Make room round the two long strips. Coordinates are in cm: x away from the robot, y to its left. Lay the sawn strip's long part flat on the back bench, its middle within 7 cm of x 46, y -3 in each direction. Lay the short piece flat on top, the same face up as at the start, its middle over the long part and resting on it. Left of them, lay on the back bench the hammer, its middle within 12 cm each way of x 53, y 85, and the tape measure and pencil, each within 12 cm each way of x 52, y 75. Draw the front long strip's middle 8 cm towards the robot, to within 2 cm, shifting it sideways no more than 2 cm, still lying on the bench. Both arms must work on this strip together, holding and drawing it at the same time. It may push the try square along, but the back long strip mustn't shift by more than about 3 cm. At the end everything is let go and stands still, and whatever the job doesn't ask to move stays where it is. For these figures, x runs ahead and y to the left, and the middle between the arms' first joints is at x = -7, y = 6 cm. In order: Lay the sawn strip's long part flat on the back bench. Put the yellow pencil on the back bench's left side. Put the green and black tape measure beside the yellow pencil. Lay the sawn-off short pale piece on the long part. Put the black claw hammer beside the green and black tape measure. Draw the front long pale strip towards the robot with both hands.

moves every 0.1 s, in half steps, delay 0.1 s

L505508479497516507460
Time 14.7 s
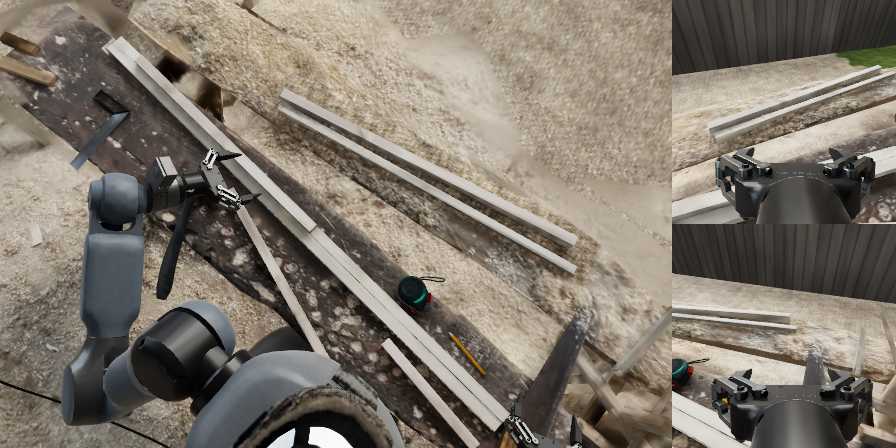C576 R600756229534554577592499461103e505715113 L453761349573557538547498412104e389736233

L509518460495530511460
L509524456494536513460e424434534
L509528453494536516471e420422539
L507530450495536518483
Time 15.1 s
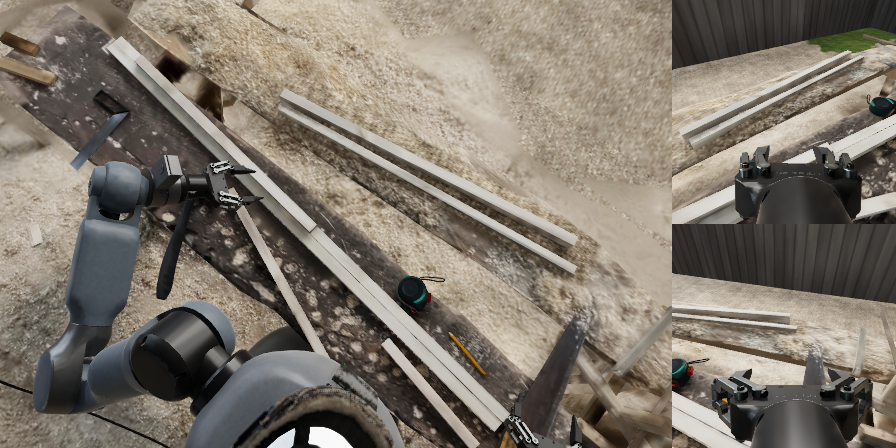C576 R600756229534554577592499461103e505715113 L455764341575563521528499404058e381729238

L509526448496536515492
L508524451498536516500e449430549
L509524453500536514500e447418555
L507526450498538516500
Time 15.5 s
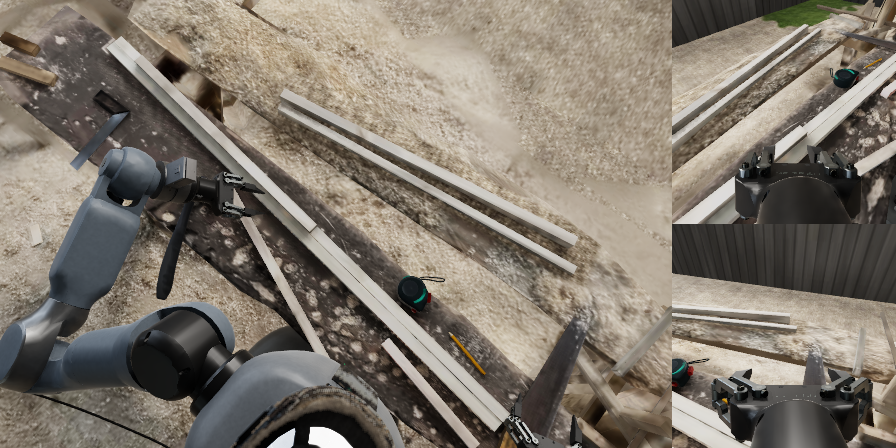C576 R600756229534554577592499461103e505715113 L457769330569573498498499400046e370715249

L511524449498538516500
L511522452503536515500e474434558
L511522449504538514500e475426560
L509524446503538515500
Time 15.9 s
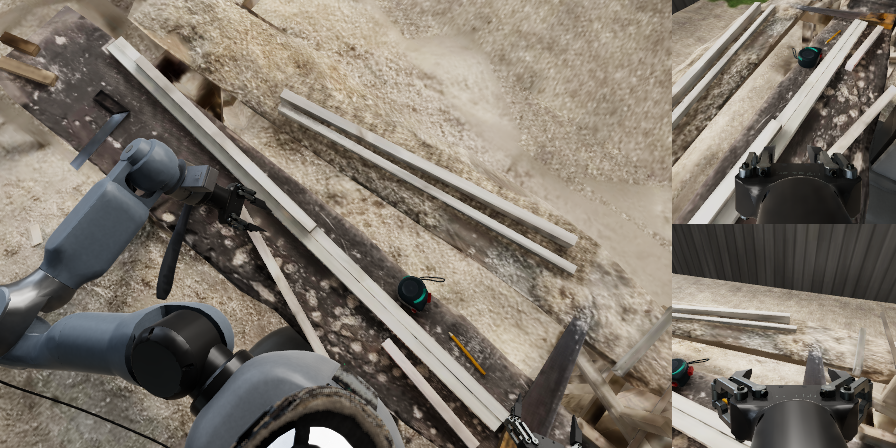C576 R600756229534554577592499461103e505715113 L459773322560579484475500403046e365704259

L510522447504536514500
L511520449506538513500e495448561
L513518448506538513500e500442568
L511520449506538513500
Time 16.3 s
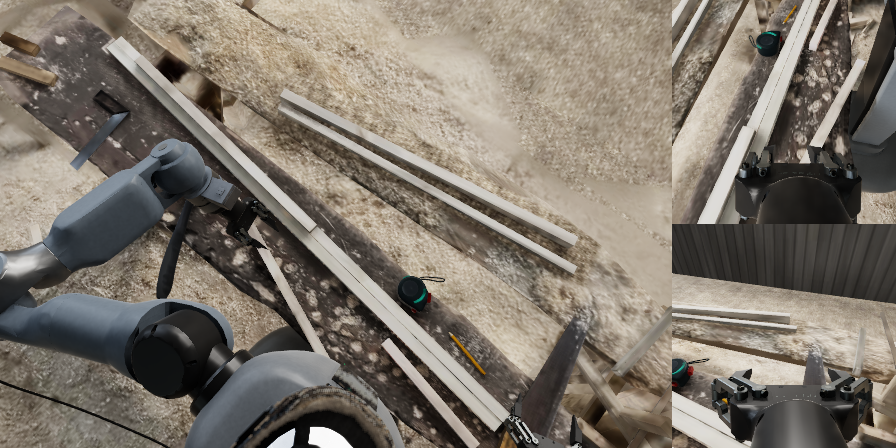C576 R600756229534554577592499461103e505715113 L461778312546585474450500413046e363694271

L510520447508538512500
L510520450509536511500
L512516453508532509500
L508510466504524507500e513470544
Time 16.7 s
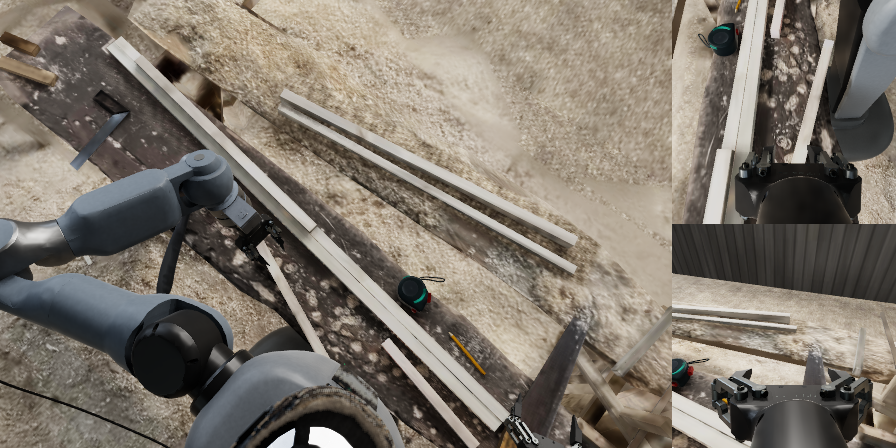C576 R600756229534554577592499461103e505715113 L463782303531590470430500429046e365687283

L505508472505520504500e513472537
L505510475505518504500
L505508475504516502500
L504508481502512503500
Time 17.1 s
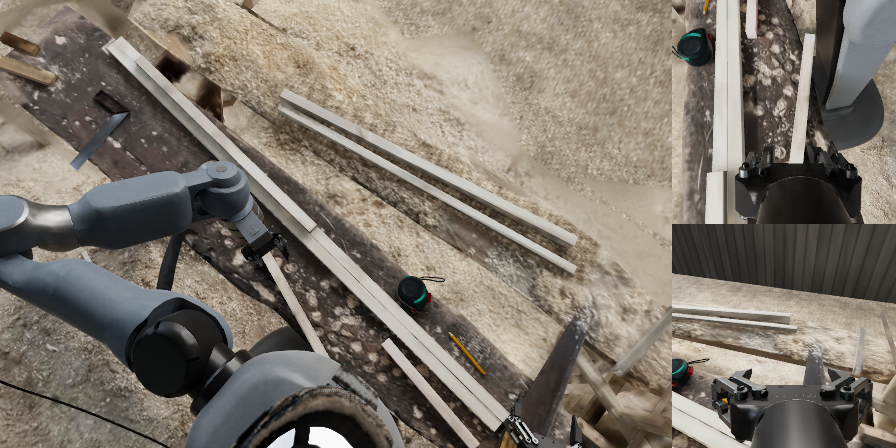C576 R600756229534554577592499461103e505715113 L464784298523592470421500439046e368682291

L502506482502510503500
L502504489501508502500
L501504487501508502500
L502504489503508501500
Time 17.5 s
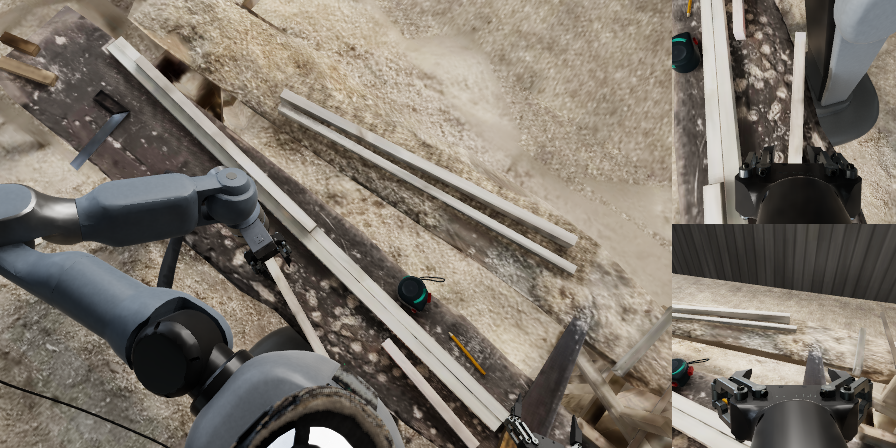C576 R600756229534554577592499461103e505715113 L465785296520593470417500444046e370680295

L501504487503508501500
L501504487501508502500
L502502492
L499500496
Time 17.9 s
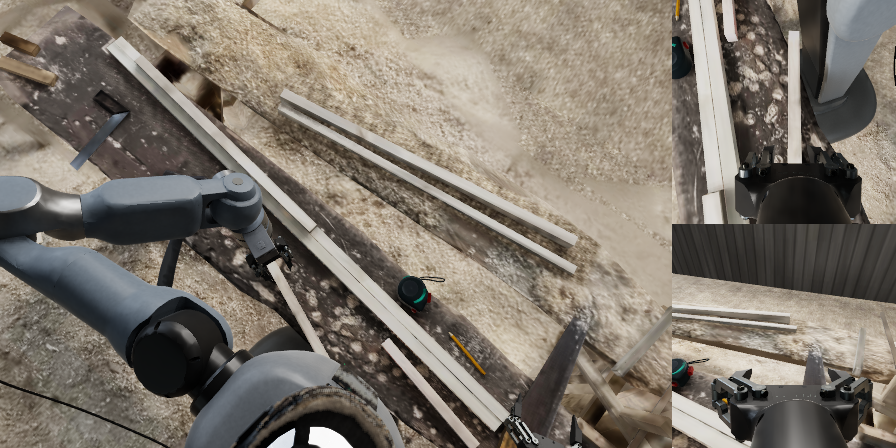C576 R600756229534554577592499461103e505715113 L465786294517594470414500449046e371678298

hold
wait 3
L494526502
L488546503
L482544505
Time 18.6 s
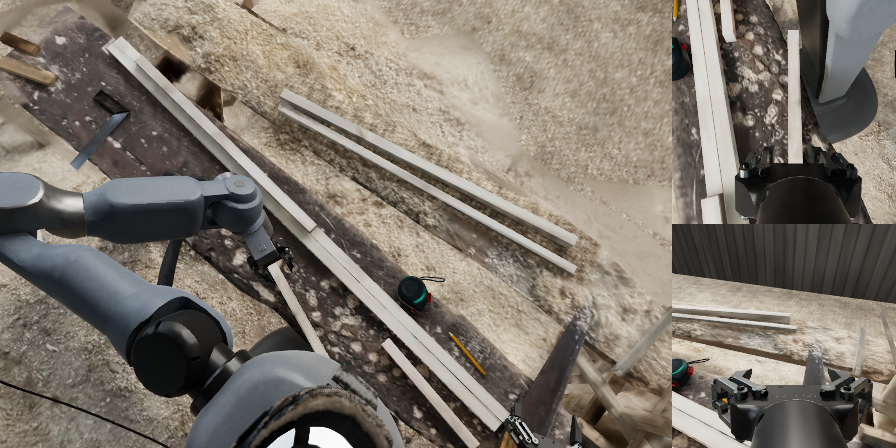C576 R600756229534554577592499461103e505715113 L465788294518594470414501449046e372677299

L487536506
L493532504
L494528502
L494524502
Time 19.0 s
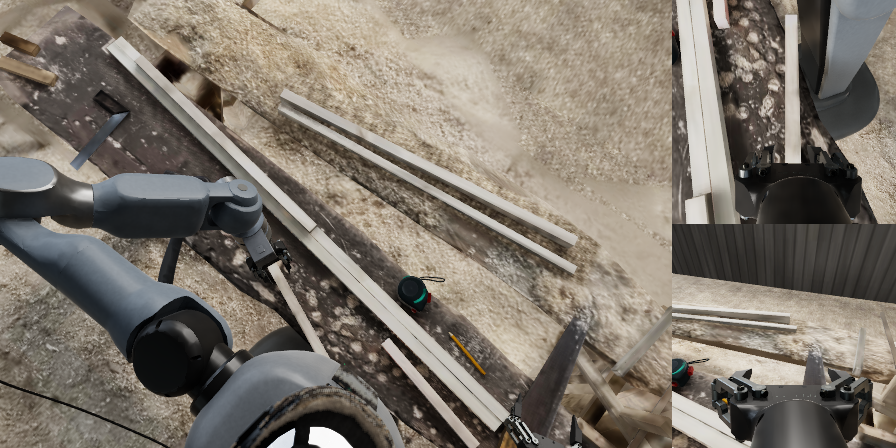C576 R600756229534554577592499461103e505715113 L464795294518594470414500449046e376674304

L494520502
L496516501
L497514502
L497512502
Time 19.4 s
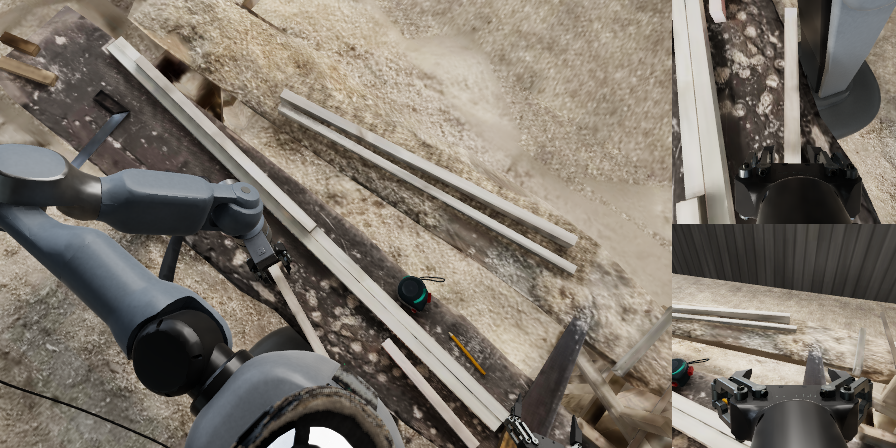C576 R600756229534554577592499461103e505715113 L463799294518594470414500449046e379672308

L497510502
L497512499
L497510502
L496506501500498500460
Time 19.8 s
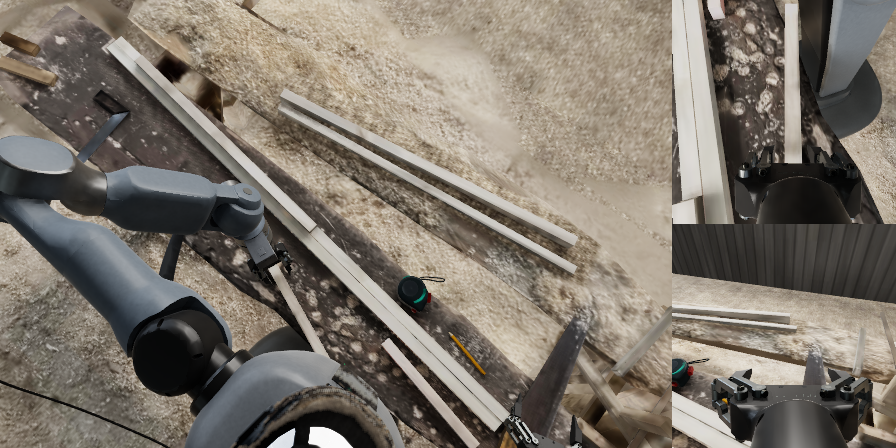C576 R600756229534554577592499461103e505715113 L463801294517594470414500449046e381671311

L498504501500498500460
L498502501500500500466
L499496503500500500478e507496507
L499496503500500500478
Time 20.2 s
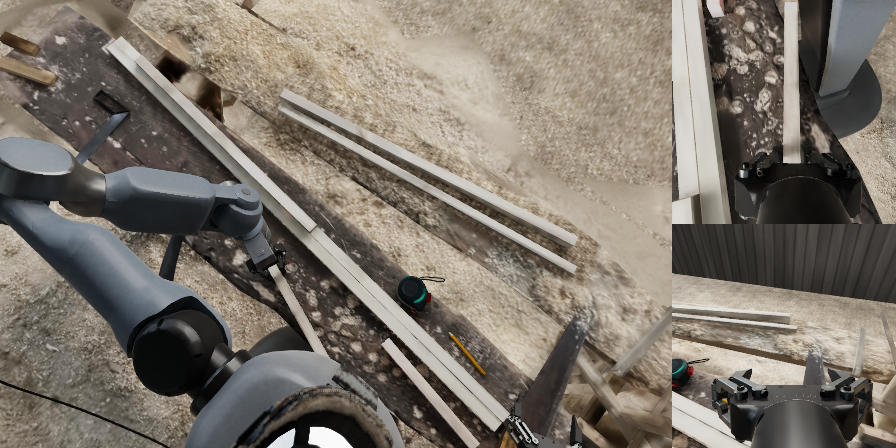C576 R600756229534554577592499461103e505715113 L462801294518594470414500449023e380671310

L503496505502500499478
hold
hold
hold
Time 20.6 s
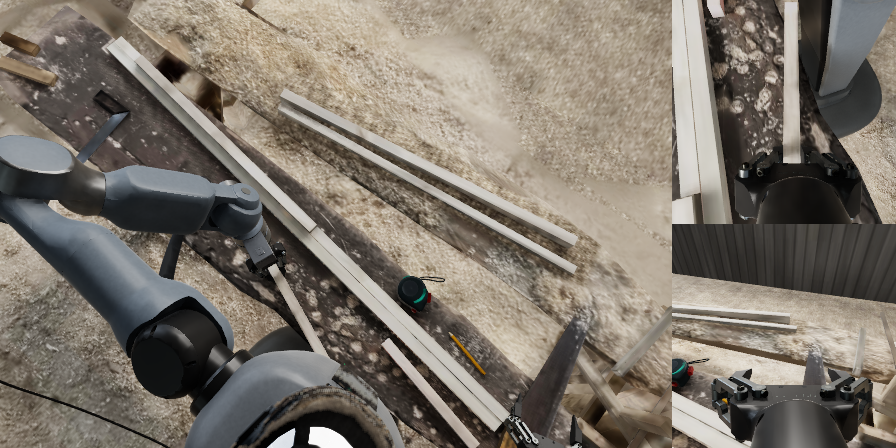C576 R600756229534554577592499461103e505715113 L462801295518594471414500449023e378674306

hold
L500456500e433578408
L500412500e410608363
L539400508501494494490
L553410515
L564446513502496499490
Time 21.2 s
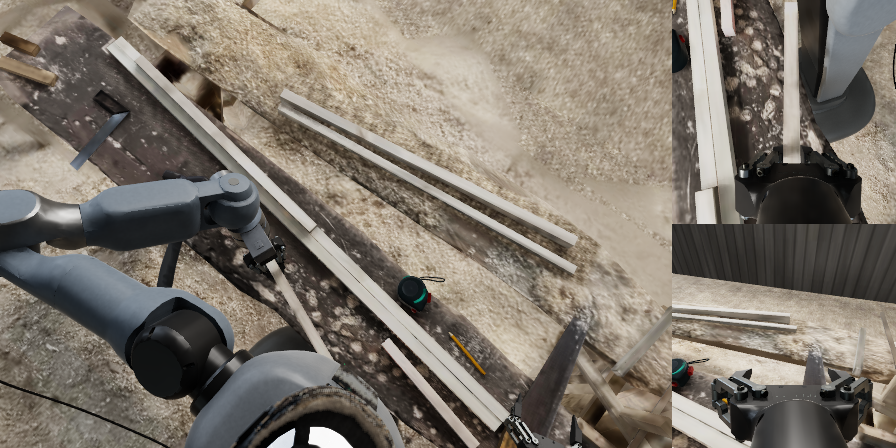C576 R600756229534554577592499461103e505715113 L465786295518594470415499447023e371682296

L570476515502494499490
L563494515501494502490
L560500518502494503490
L560504518502494503490
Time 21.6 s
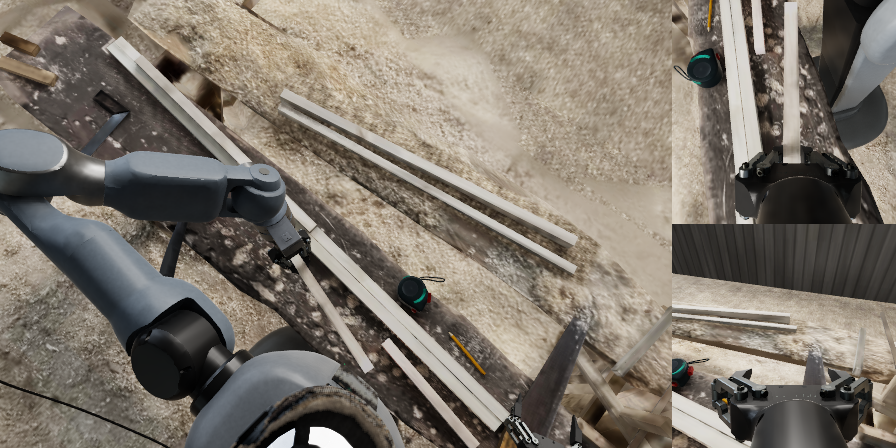C576 R600756229534554577592499461103e505715113 L480780297520594471418500443023e385666314

L563504515501494502490
L567504518500494500490
L569504516500494500490
L570502518503492501490
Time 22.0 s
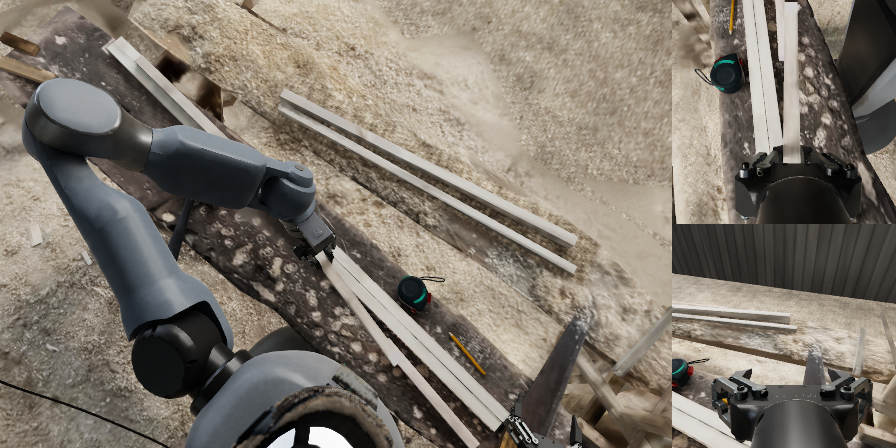C576 R600756229534554577592499461103e505715113 L493780299521594472420499439023e404656327

L572502517503492501490
L572502517502492499490
L573502519502492499490
L573500519500492500490
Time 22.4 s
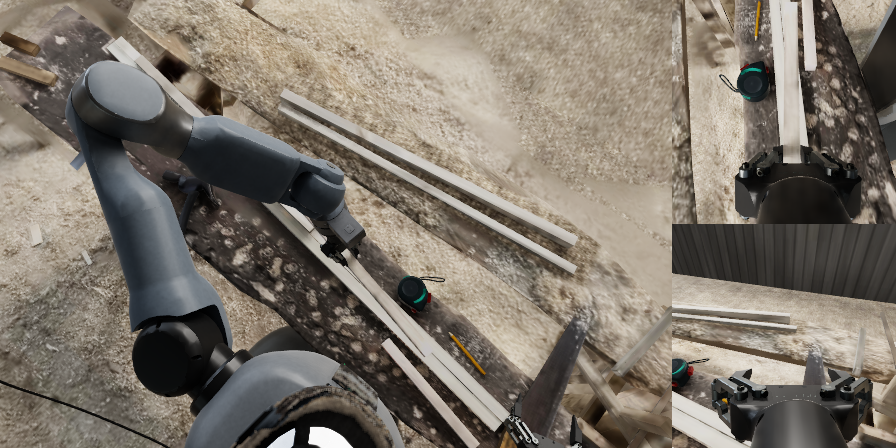C576 R600756229534554577592499461103e505715113 L507780301522594474424500435023e419655333

L575500519500494500490
L574500520502492499490
L575500519502492499490
L574500518502492499490e572494507
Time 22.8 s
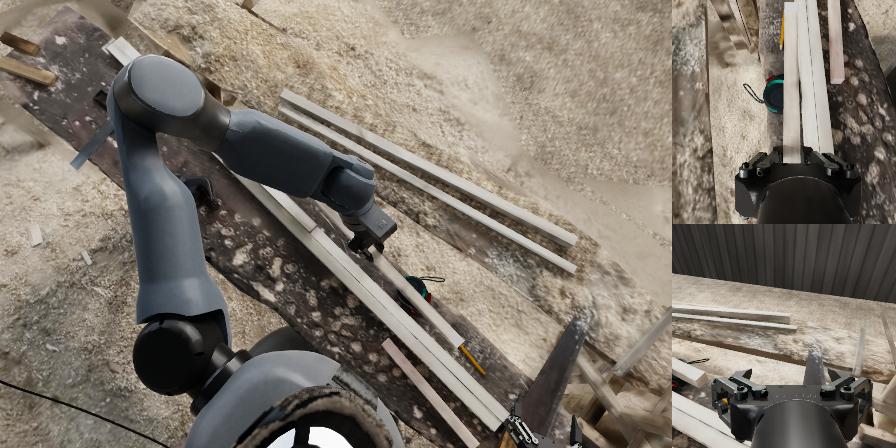C576 R600756229534554577592499461103e505715113 L521780304523594475428499431023e432656337

L575500519502492499490e573490504
L574500520502492499490
L577500521502492499490
L575500519502492499490
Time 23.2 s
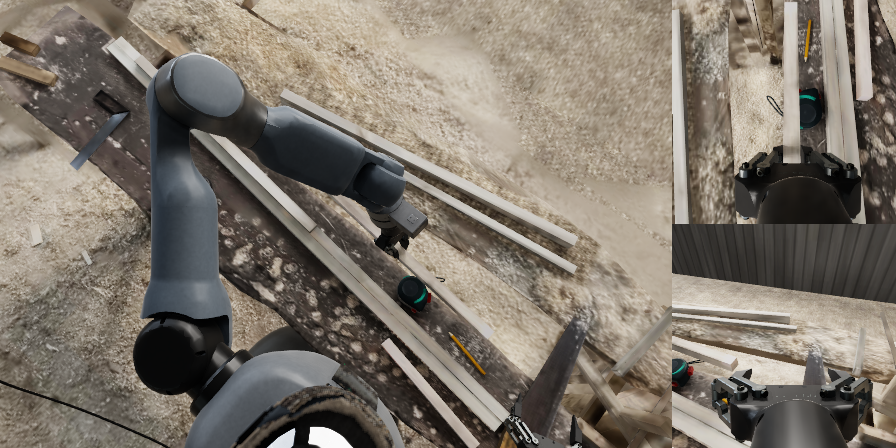C576 R600756229534554577592499461103e505715113 L536781306524594476431499427023e446655338

L577498518502492499490
L577498518501492497490e569492492
L577498518499492498490e572488488
L574500525503492501490
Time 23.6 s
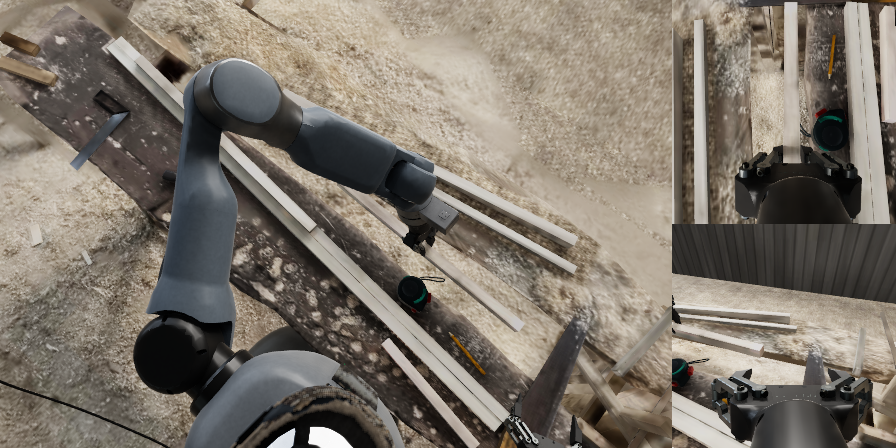C576 R600756229534554577592499461103e505715113 L551780308526594477435499424023e458656337

L576500524502490499490
L576498516501490497490
L577498518502492499490e564498481
L579498517500492500490e571496476
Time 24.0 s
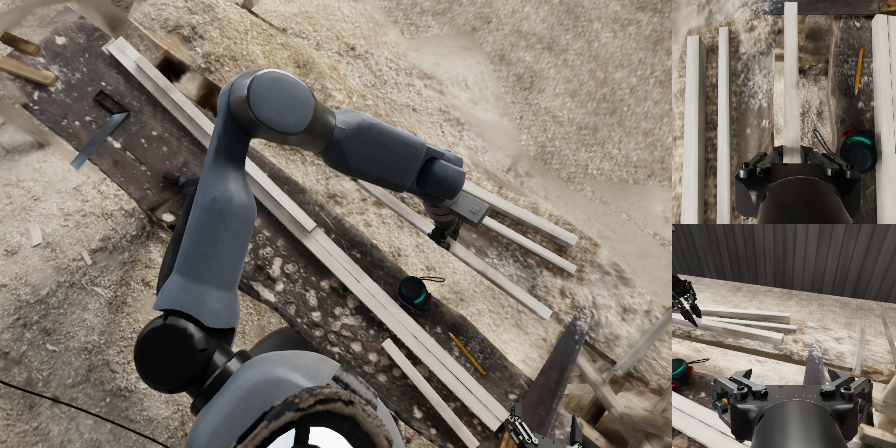C576 R600756229534554577592499461103e505715113 L565781311527594479440499420023e470658335

L578500523502492499490
L573512526502490499490
L570524515502492499490
L546514510
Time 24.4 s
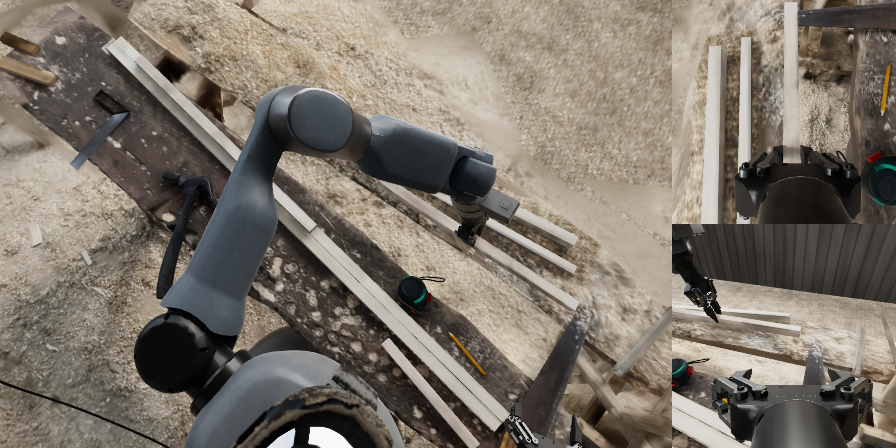C576 R600756229534554577592499461103e505715113 L579783314527594481444499417023e483660331

L524524508499496498490
L517536508
L516542502
L512524504
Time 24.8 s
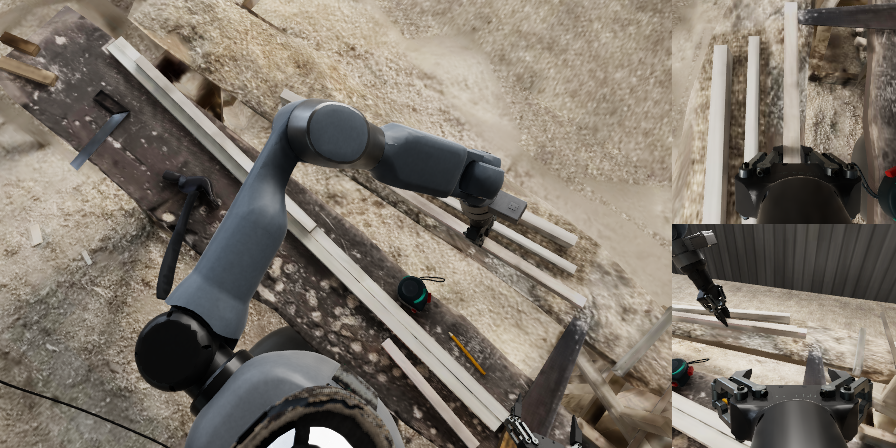C576 R600756229534554577592499461103e505715113 L584789314528594481446499416023e488666329

L506520506
L504520502
L503522501
L504516502
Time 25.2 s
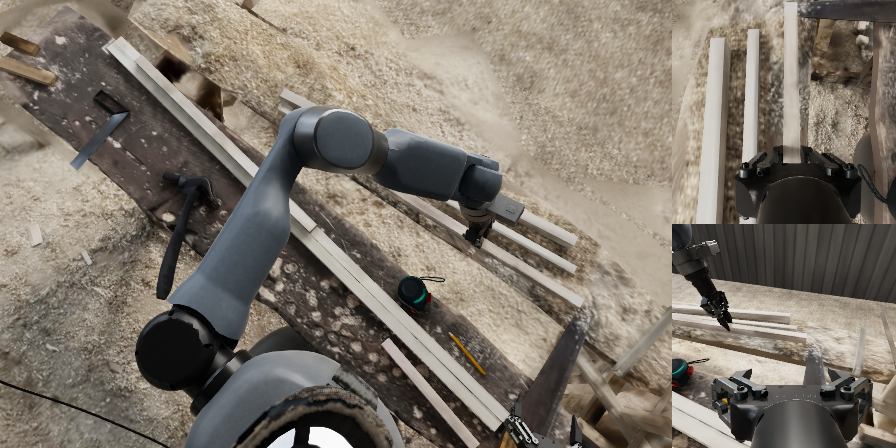C576 R600756229534554577592499461103e505715113 L584794315528594481446499416023e489669328

L505512504
L505512504
L506512501
L504510502
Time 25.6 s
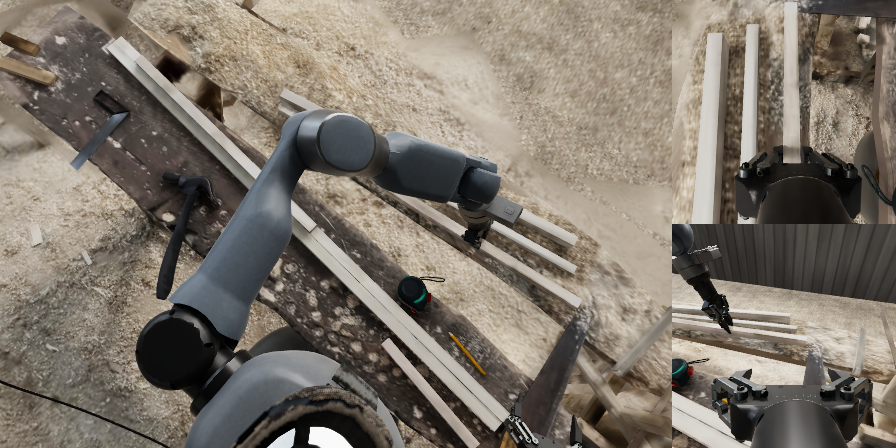C576 R600756229534554577592499461103e505715113 L585797315528594481446499416023e490671328

L504510502
L504506502
L504504502502498499522
L506500501502498499522
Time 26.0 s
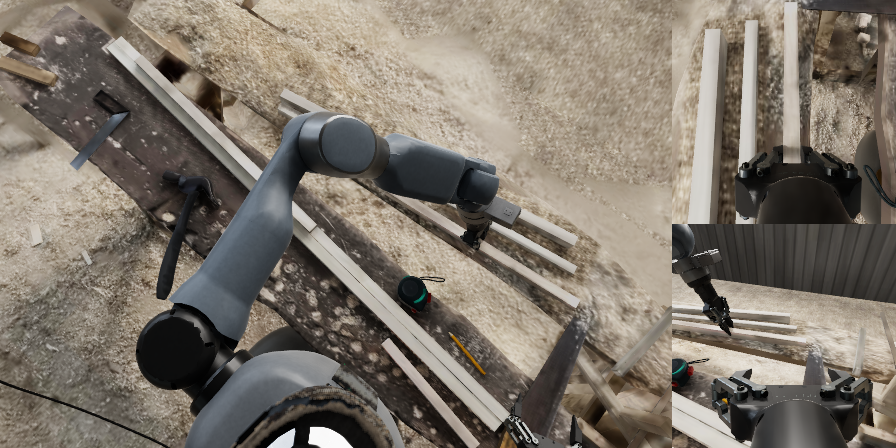C576 R600756229534554577592499461103e505715113 L585798315529594482446500416025e490672327

L502500496500500500519
L502498496499500498506
L502500496
hold
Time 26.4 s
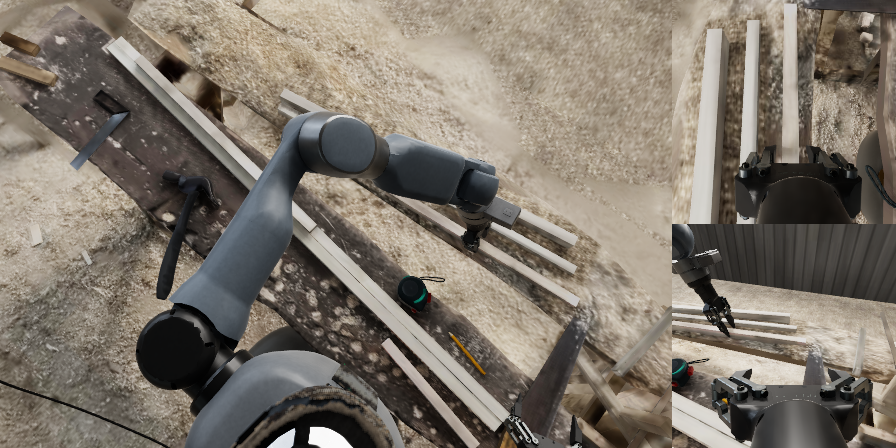C576 R600756229534554577592499461103e505715113 L585798315529594482446500416044e490672327

L503498498
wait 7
L498458487500502500500
L494416473499504498500
L492422452497508495479
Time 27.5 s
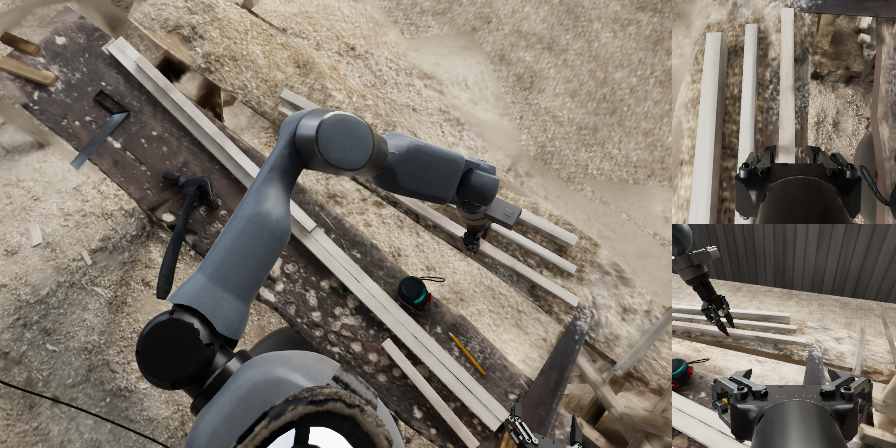C576 R600756229534554577592499461103e505715113 L584793313529594481446500416044e489670328

L482460437497512495479
L475494423496512498485
L478500424495512496500
L478506424495512496500
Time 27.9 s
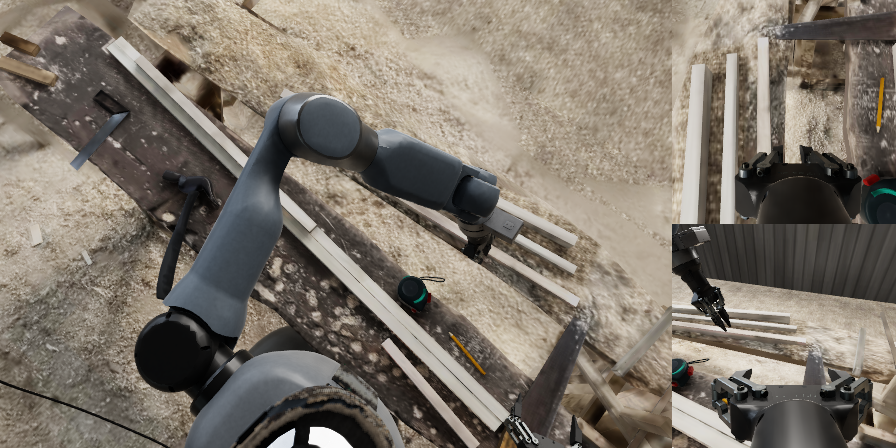C576 R600756229534554577592499461103e505715113 L582785301531592477441500420024e485663330

L476508429496512498500
L476510425495512496500
L478510428497512495500
L475512427495512496500
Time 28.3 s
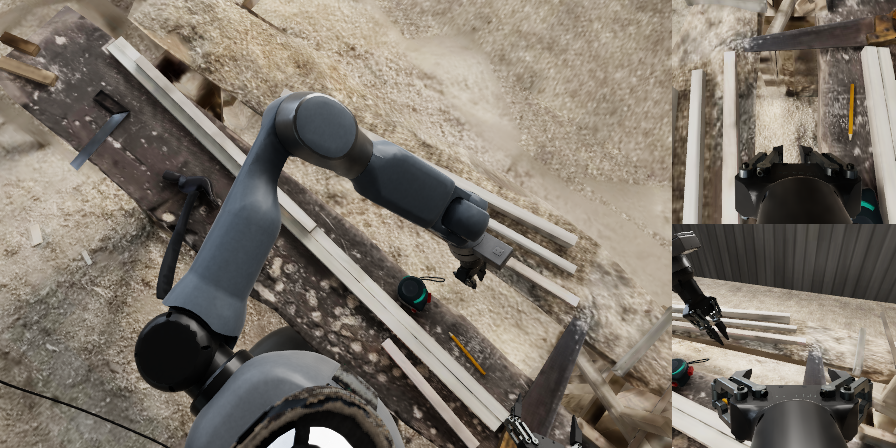C576 R600756229534554577592499461103e505715113 L578786287532591472435500424023e484664331

L479510425495512496500
L477510426496512498500
L479508430496512498500
L487504451496508498500
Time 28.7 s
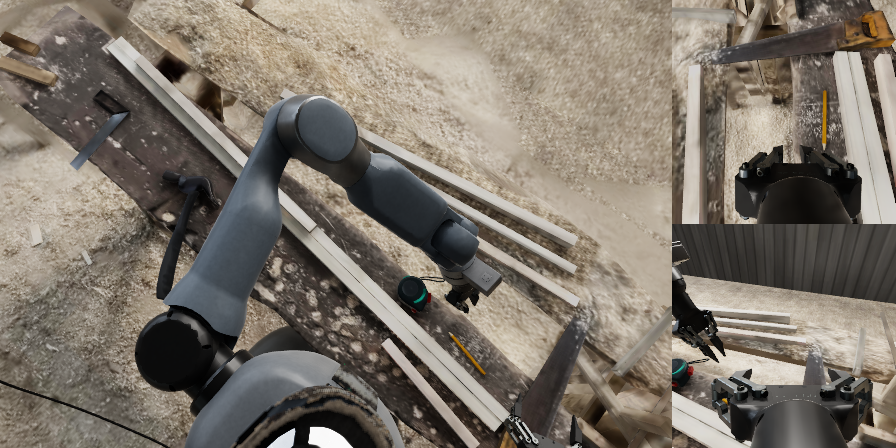C576 R600756229534554577592499461103e505715113 L573788274532589467429500430023e484666331

L487506463496506498500
L490506463498506497500
L487506463499506498500
L489504466
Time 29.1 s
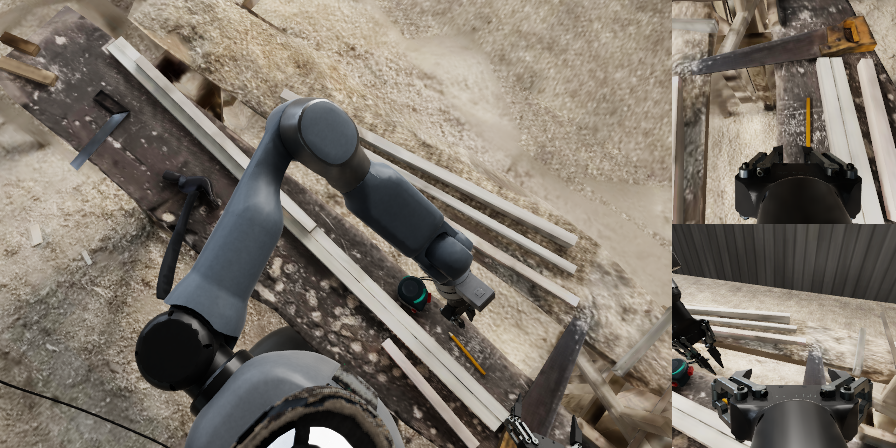C576 R600756229534554577592499461103e505715113 L571789266532588464426500433023e485668330

L494502480e498514501
L495502482497504499500e495516503
L494502484
L496502486
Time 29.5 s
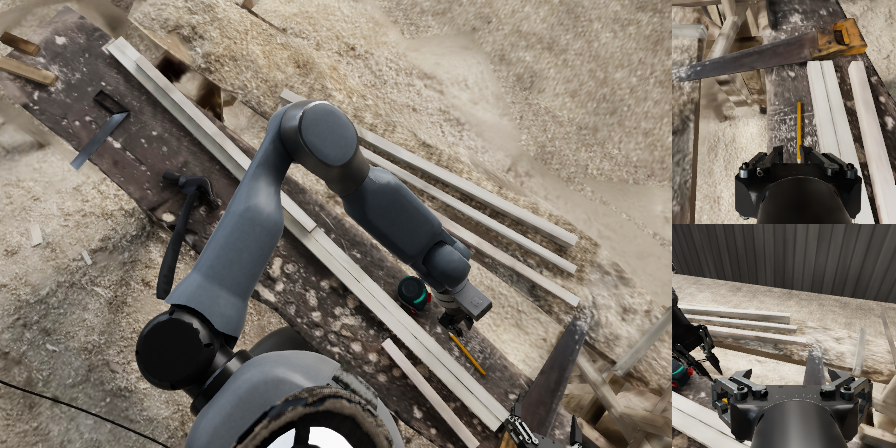C576 R600756229534554577592499461103e505715113 L570790261532587463425500434023e485670330

L497502488500502500500
L496502486
L496502486500504500500
L496502486
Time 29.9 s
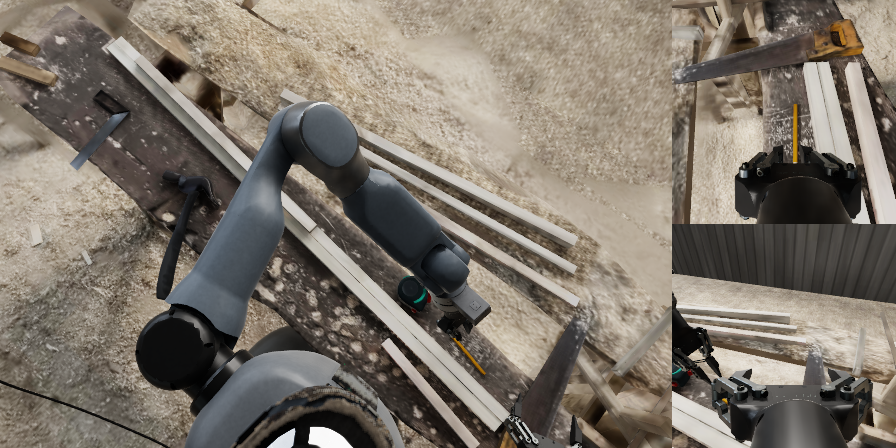C576 R600756229534554577592499461103e505715113 L569790259532587462424500435023e485671330

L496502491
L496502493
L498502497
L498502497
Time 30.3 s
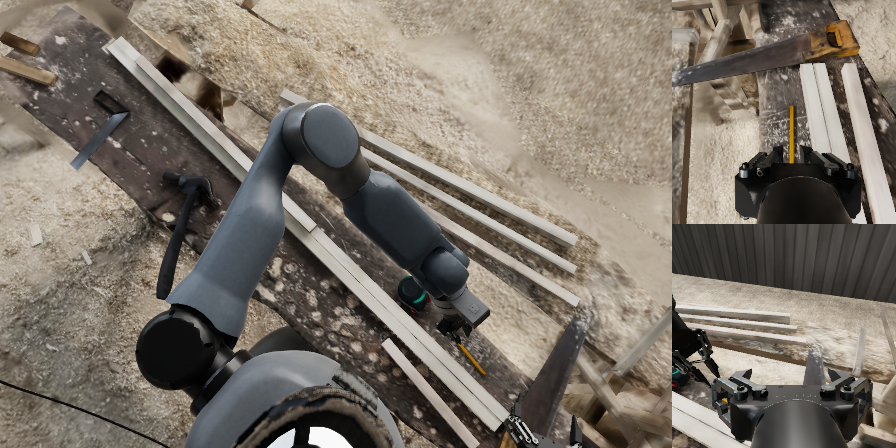C576 R600756229534554577592499461103e505715113 L569790258532587462424500436023e486671330

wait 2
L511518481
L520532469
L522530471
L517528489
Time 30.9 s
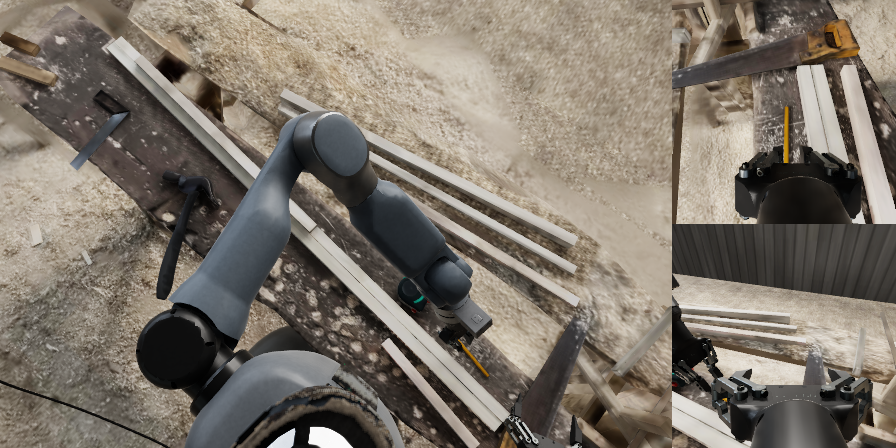C576 R600756229534554577592499461103e505715113 L571794253531587461423499436023e489674328

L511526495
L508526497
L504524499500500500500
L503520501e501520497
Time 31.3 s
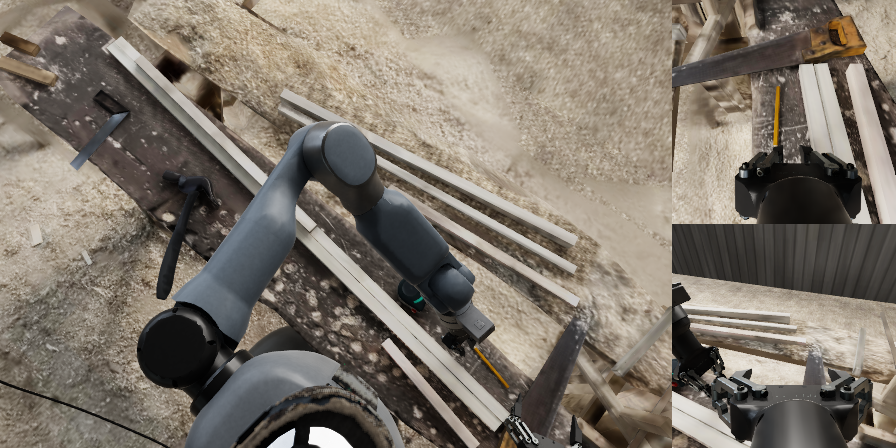C576 R600756229534554577592499461103e505715113 L573798251532587461423499436023e492679326

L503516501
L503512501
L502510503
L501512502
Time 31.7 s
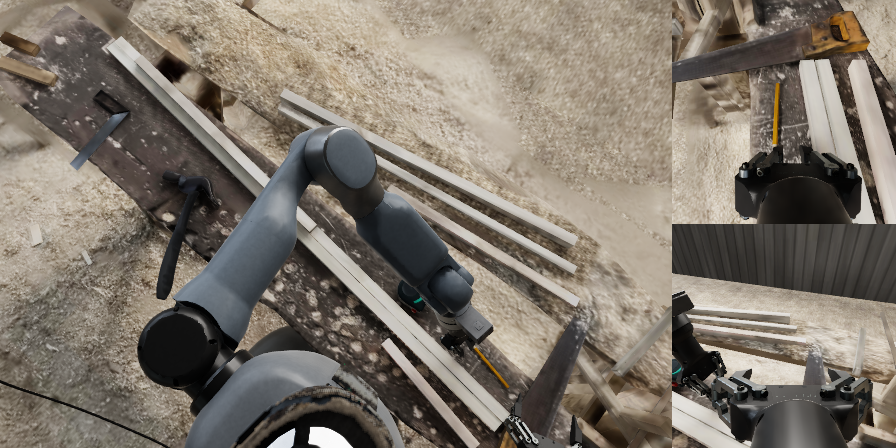C576 R600756229534554577592499461103e505715113 L573801251531587461423499436023e492681326

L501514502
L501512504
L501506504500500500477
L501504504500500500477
